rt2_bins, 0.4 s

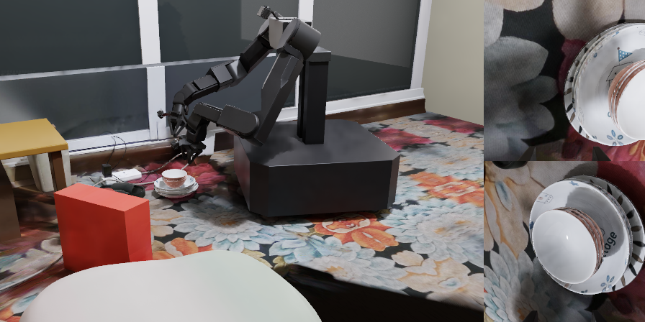R 582 -207 240, 26 53 -80, -34 -73 -59, 28. L 532 75 211, 25 -20 -95, 56 -77 31, 29. Base. Camera 581 1967 890, -13 -93 -34, -99 14 0

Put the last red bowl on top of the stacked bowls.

0 128 128 128 128 128 128 183 124 128 125 127 131 129 179 128 128 128
